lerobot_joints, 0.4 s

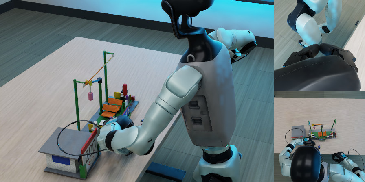R joints 31 -67 13 -7 -20 -33 -15, 67 -182 60, -38 53 -76, 81 59 1, 0, tips -9 79 122, -7 86 119, -47 42 56. L joints -37 40 -44 25 33 -46 -4, 194 54 27, -46 -28 -85, 26 -95 17, 28, tips 11 61 126, 11 97 130, 46 40 54. Camera -291 1056 861, 37 -79 -50, -91 -42 0
{"right_j1.pos": 31.1, "right_j2.pos": -67.4, "right_j3.pos": 12.6, "right_j4.pos": -6.5, "right_j5.pos": -19.7, "right_j6.pos": -33.3, "right_j7.pos": -14.7, "right_grip.pos": 0, "right_thumb_x.pos": -8.7, "right_thumb_y.pos": 79.5, "right_thumb_z.pos": 121.5, "right_index_x.pos": -6.9, "right_index_y.pos": 86.0, "right_index_z.pos": 119.4, "right_middle_x.pos": -46.9, "right_middle_y.pos": 42.4, "right_middle_z.pos": 55.6, "left_j1.pos": -36.8, "left_j2.pos": 40.1, "left_j3.pos": -44.3, "left_j4.pos": 24.6, "left_j5.pos": 32.8, "left_j6.pos": -46.0, "left_j7.pos": -4.4, "left_grip.pos": 30, "left_thumb_x.pos": 11.2, "left_thumb_y.pos": 60.9, "left_thumb_z.pos": 126.4, "left_index_x.pos": 11.4, "left_index_y.pos": 96.9, "left_index_z.pos": 129.5, "left_middle_x.pos": 45.7, "left_middle_y.pos": 39.5, "left_middle_z.pos": 54.3}

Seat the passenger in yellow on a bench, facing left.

{"right_j1.pos": 31.1, "right_j2.pos": -67.4, "right_j3.pos": 12.6, "right_j4.pos": -6.5, "right_j5.pos": -19.7, "right_j6.pos": -33.3, "right_j7.pos": -14.7, "right_grip.pos": 0, "right_thumb_x.pos": -8.7, "right_thumb_y.pos": 79.6, "right_thumb_z.pos": 121.5, "right_index_x.pos": -7.0, "right_index_y.pos": 86.3, "right_index_z.pos": 119.6, "right_middle_x.pos": -46.9, "right_middle_y.pos": 42.4, "right_middle_z.pos": 55.6, "left_j1.pos": -36.8, "left_j2.pos": 40.0, "left_j3.pos": -44.4, "left_j4.pos": 24.9, "left_j5.pos": 33.1, "left_j6.pos": -46.4, "left_j7.pos": -4.2, "left_grip.pos": 32, "left_thumb_x.pos": 11.1, "left_thumb_y.pos": 61.6, "left_thumb_z.pos": 126.3, "left_index_x.pos": 11.2, "left_index_y.pos": 96.2, "left_index_z.pos": 129.3, "left_middle_x.pos": 45.7, "left_middle_y.pos": 39.5, "left_middle_z.pos": 54.2}
